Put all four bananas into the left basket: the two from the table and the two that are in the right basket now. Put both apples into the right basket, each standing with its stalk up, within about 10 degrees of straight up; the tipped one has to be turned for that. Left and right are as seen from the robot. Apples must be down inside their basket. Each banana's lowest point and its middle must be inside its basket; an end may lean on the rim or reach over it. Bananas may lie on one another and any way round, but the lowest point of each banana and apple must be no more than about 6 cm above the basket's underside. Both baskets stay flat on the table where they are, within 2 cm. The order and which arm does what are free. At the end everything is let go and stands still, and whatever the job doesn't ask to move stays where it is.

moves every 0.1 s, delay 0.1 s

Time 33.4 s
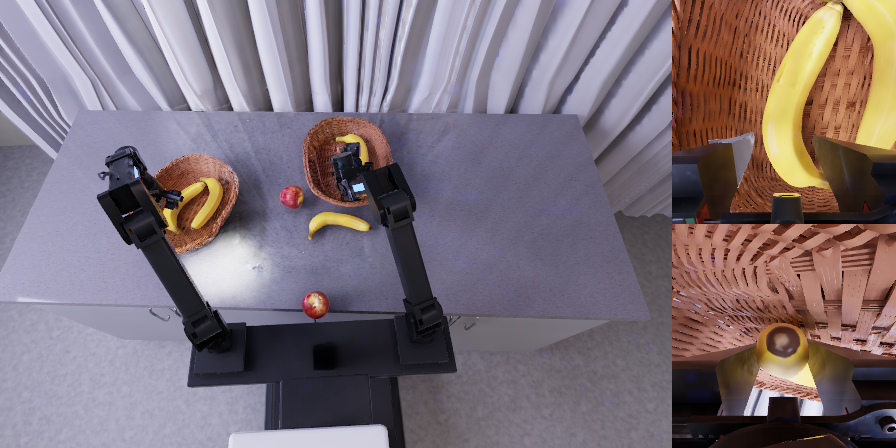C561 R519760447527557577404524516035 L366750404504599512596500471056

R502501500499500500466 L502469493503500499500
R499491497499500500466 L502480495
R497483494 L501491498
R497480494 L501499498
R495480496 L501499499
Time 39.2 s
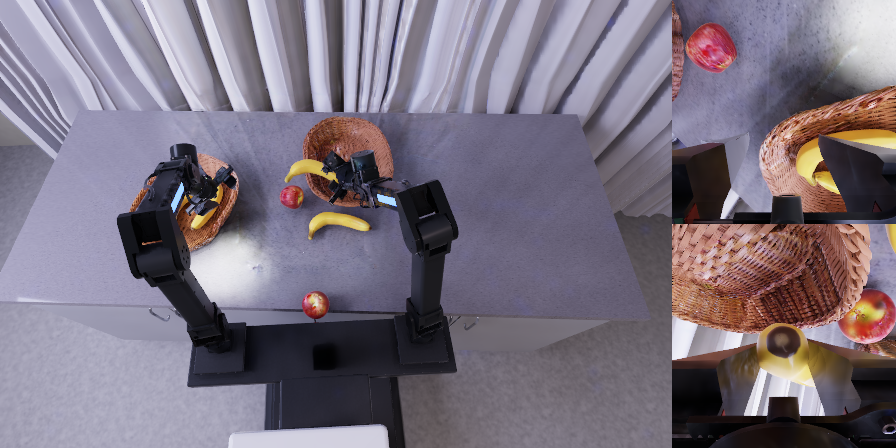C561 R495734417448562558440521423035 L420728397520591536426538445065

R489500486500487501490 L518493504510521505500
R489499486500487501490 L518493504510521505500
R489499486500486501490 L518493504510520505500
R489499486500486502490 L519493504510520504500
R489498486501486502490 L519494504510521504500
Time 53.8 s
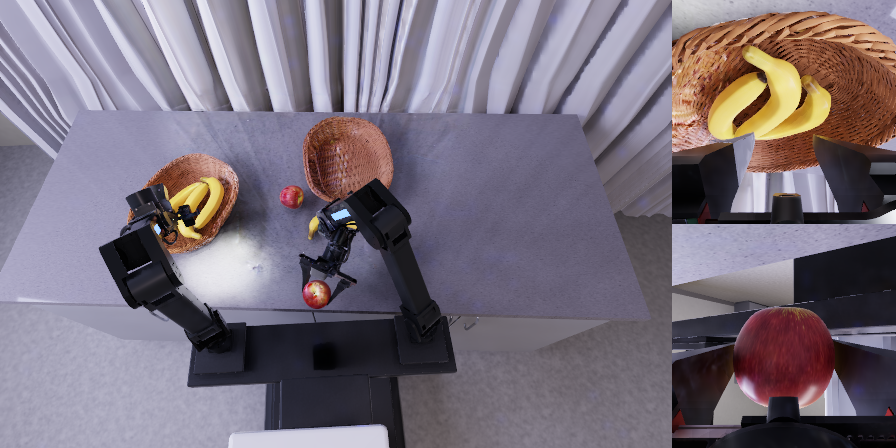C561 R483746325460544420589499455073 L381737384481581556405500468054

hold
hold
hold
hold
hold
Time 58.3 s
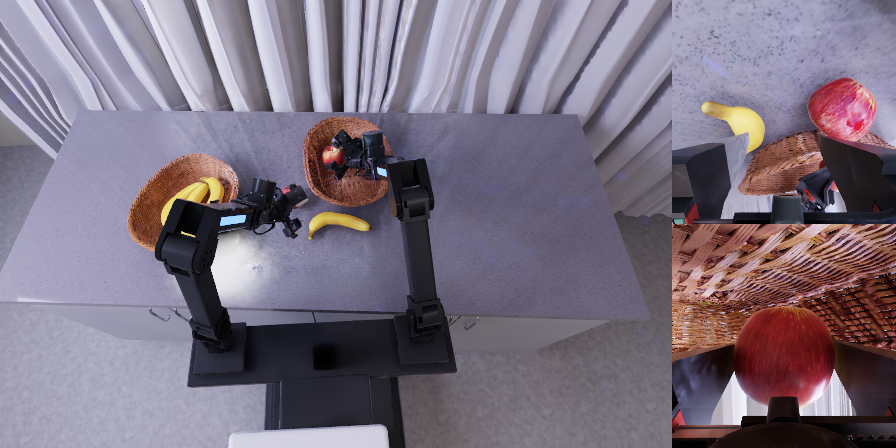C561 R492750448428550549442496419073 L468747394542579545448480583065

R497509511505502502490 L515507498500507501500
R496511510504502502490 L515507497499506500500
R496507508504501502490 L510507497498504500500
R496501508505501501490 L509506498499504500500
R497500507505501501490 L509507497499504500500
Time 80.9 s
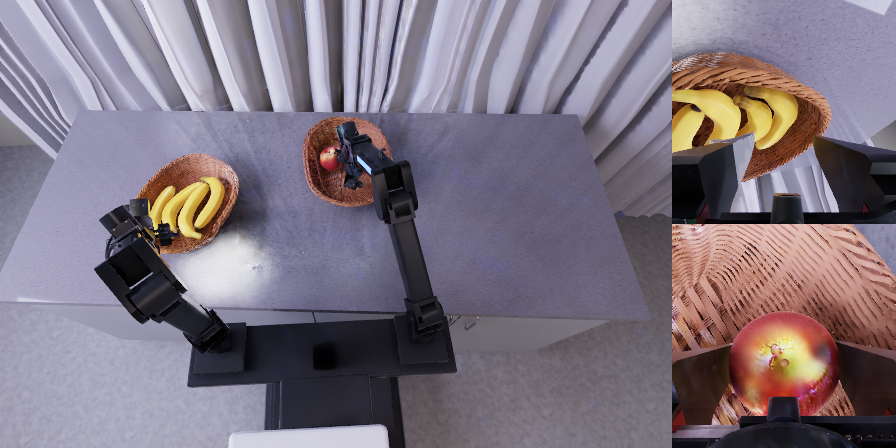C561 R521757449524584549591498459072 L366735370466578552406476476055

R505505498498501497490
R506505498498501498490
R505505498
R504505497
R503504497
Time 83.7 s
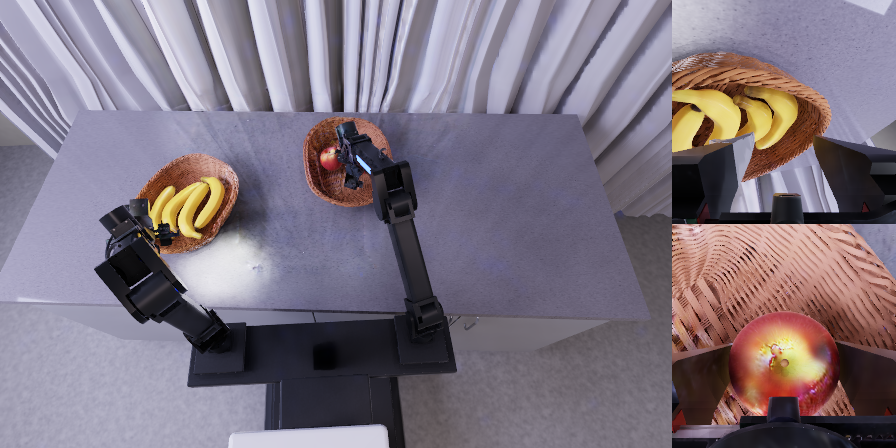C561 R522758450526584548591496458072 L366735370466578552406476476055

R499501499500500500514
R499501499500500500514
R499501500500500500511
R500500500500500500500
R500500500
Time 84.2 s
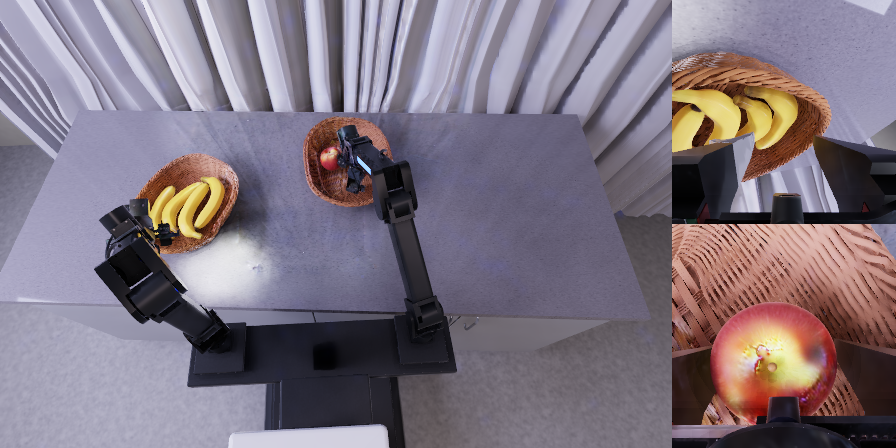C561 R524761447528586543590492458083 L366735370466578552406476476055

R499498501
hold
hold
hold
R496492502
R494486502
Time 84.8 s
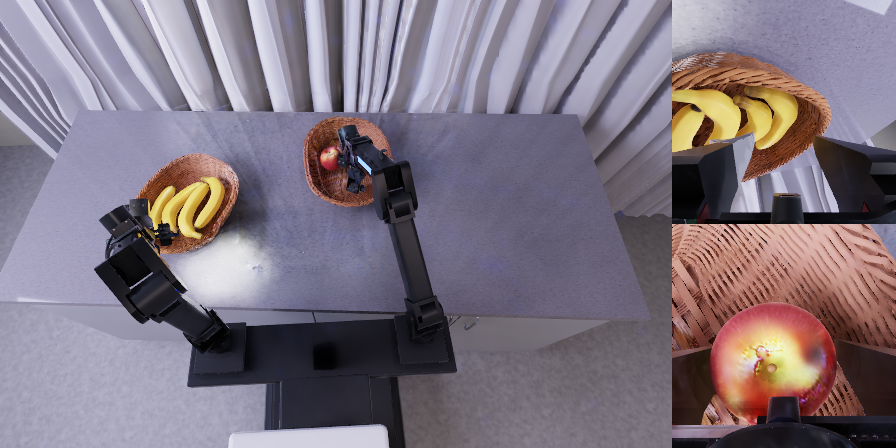C561 R524761446528586542590492458083 L366735370466578552406476476055

R492475502
R491465505504500501500
R489454508507500502500
R487445511509500502500
R489444510509500502500
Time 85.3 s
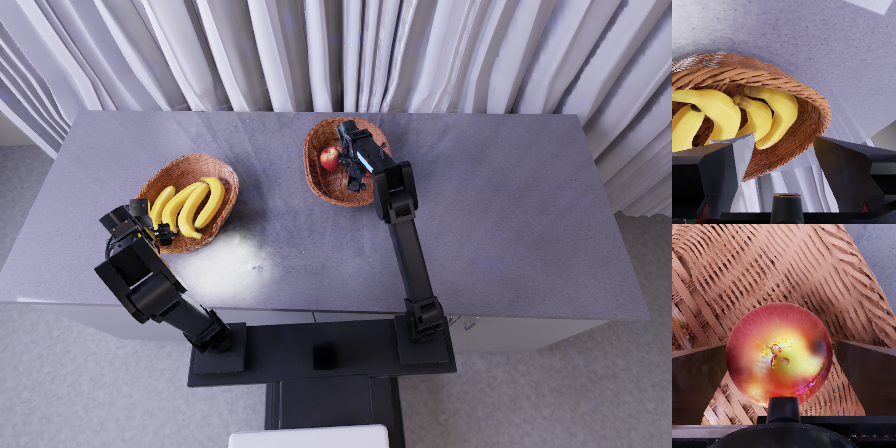C561 R525755443530588536590487458083 L366735370466578552406476476055

R491447506508500502500
R499452498507500502500
R504456493508500502500
R508462489508500502500
R509468488508499503500
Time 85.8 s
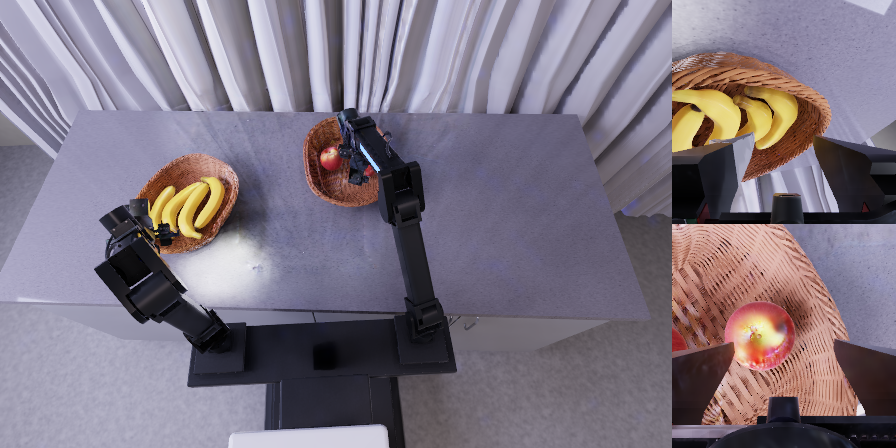C561 R527739437530588536590486458083 L366735370466578552406476476055

R510472487509499503500
R508474486509499503500
R508478486510499503500
R507480485510499503500
R505482487509499503500
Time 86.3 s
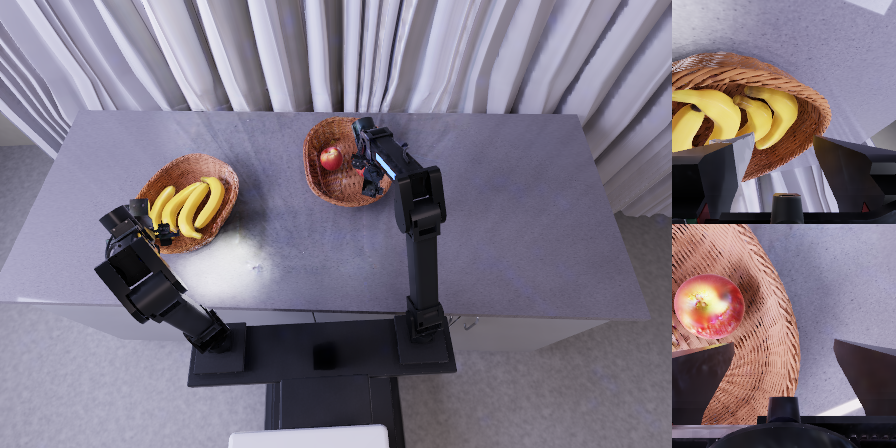C561 R536735422530588536590486458083 L366735370466578552406476476055

R503483492509499503500
R501484496510499503500
R497484504510499503500
R496484507510499502500
R497485506509500502500
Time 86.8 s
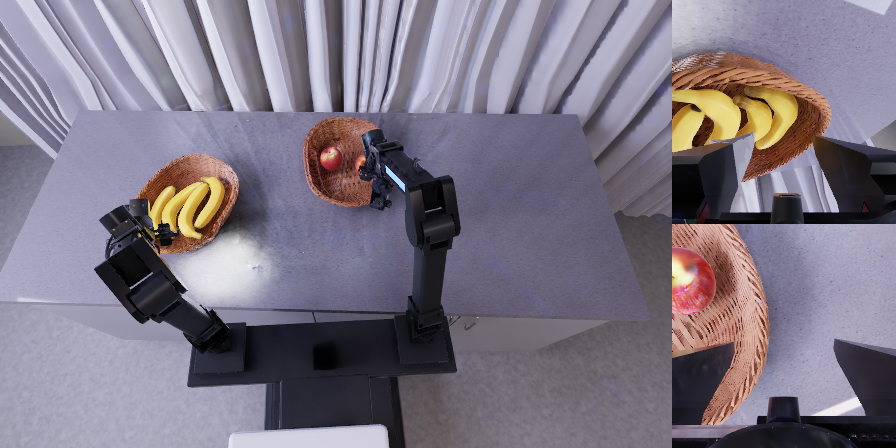C561 R541735413530588536590487458083 L366735370466578552406476476055

R497484505509500502500
R497483506509499502500
R497484507509499502500
R497485507509500502500
R496485508509500503500
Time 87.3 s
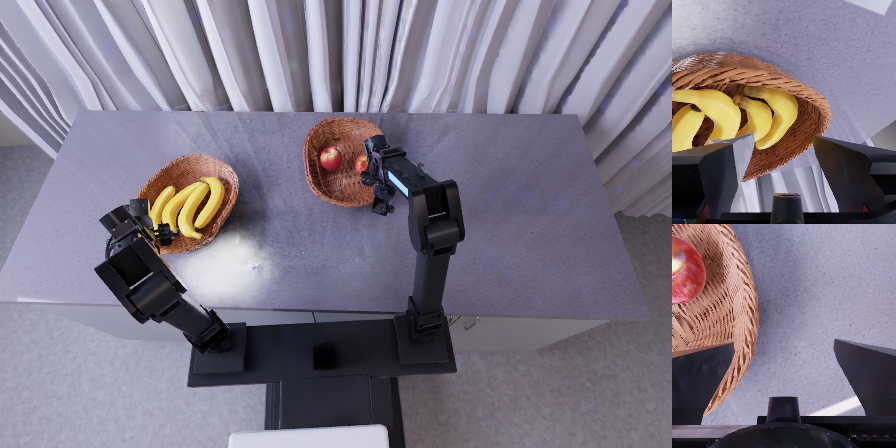C561 R542735409530588536590486459083 L366735370466578552406476476055

R496484509509500503500
R495484511509499503500
R494484513509499502500
R493484514509499502500
R494483514509500502500
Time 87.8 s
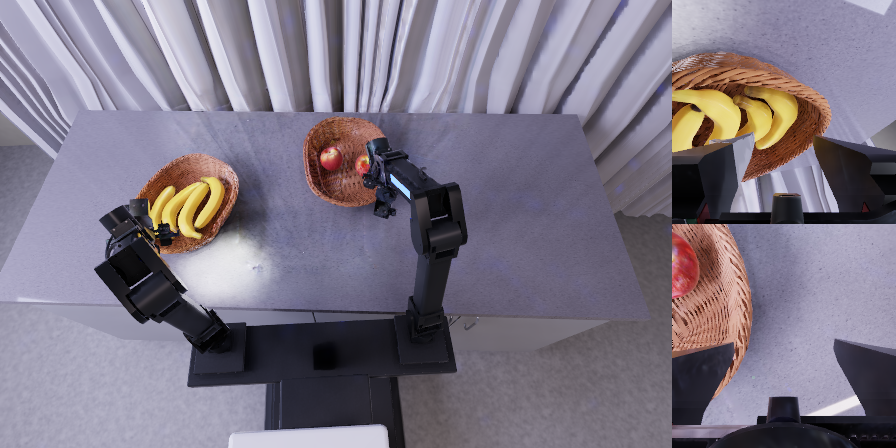C561 R543736407530588536590487459083 L366735370466578552406476476055

R494483514509500502500
R494484514509500502500
R496487511507500502500
R497492507505500501500
R497496504
R498498502
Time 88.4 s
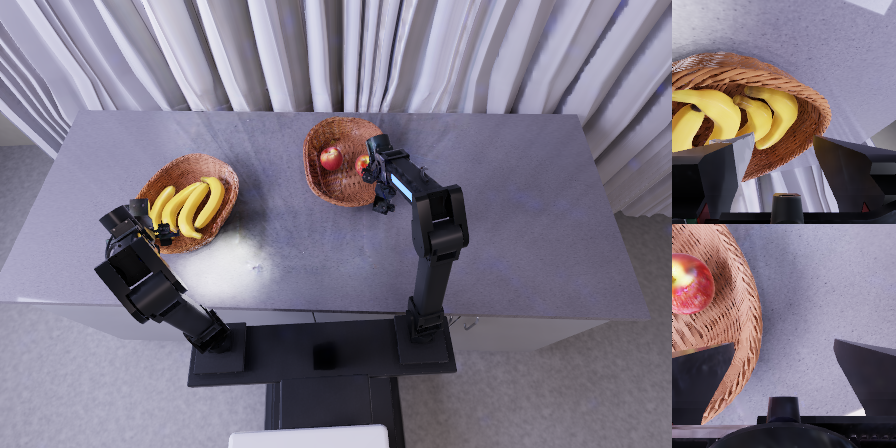C561 R542732411528586542590491458083 L366735370466578552406476476055

hold
hold
hold
hold
hold
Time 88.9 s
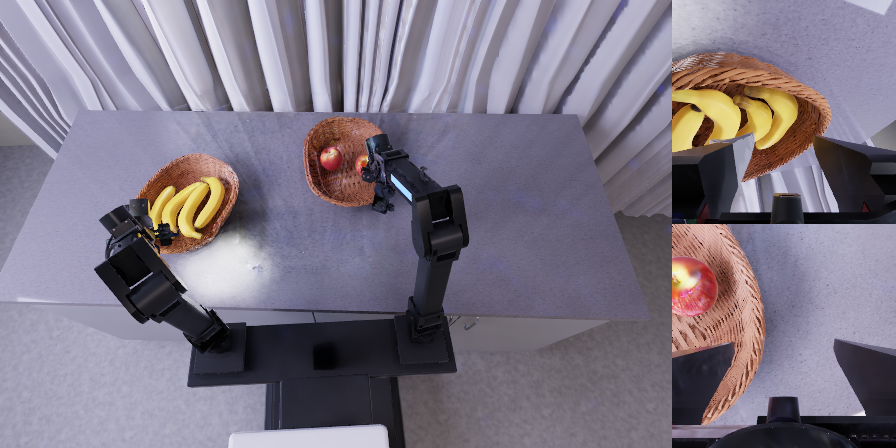C561 R541732411528586543590492458083 L366735370466578552406476476055

hold
hold
hold
hold
hold
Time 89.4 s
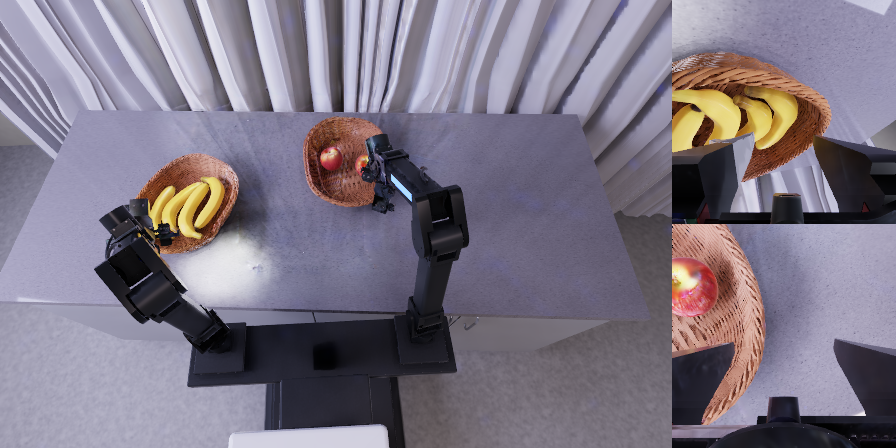C561 R541731411528586543590492457083 L366735370466578552406476476055

hold
hold
hold
hold
hold
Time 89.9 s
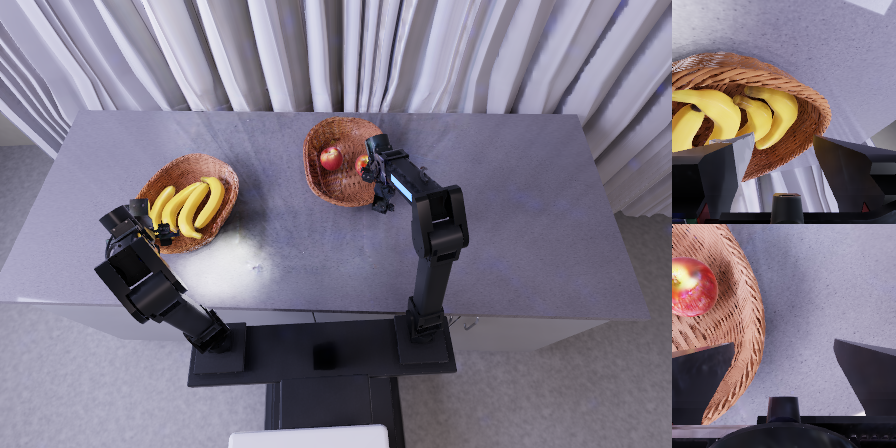C561 R541732411528586543590492457083 L366735370466578552406476476055

done
